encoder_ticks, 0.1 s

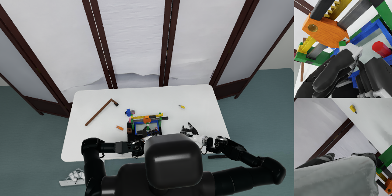R joints 26 -68 32 115 115 -16 -3, 386 -224 157, 99 4 -16, -14 70 -70, 36, tips -18 136 187, -13 184 188, -25 143 149, -46 148 144, -68 151 138. L joints -60 14 -3 -103 -131 -22 -43, 409 24 88, 88 31 -37, -7 -68 -73, 22, tips 44 119 189, 45 182 194, 49 130 148, 69 134 140, 89 138 129. Camera -104 41 1182, 57 -2 -82, -4 -100 -1
2347,1270,2416,3351,3358,1865,2017,36,-18,136,187,-13,184,188,-25,143,149,-46,148,144,-68,151,138,1364,2202,2016,872,556,1794,1556,22,44,119,189,45,182,194,49,130,148,69,134,140,89,138,129

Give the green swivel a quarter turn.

2347,1270,2416,3351,3358,1865,2017,40,-18,137,187,-13,183,189,-25,143,149,-46,148,144,-68,151,138,1364,2201,2017,870,553,1796,1551,29,44,120,189,45,182,194,49,130,148,69,134,140,89,138,129
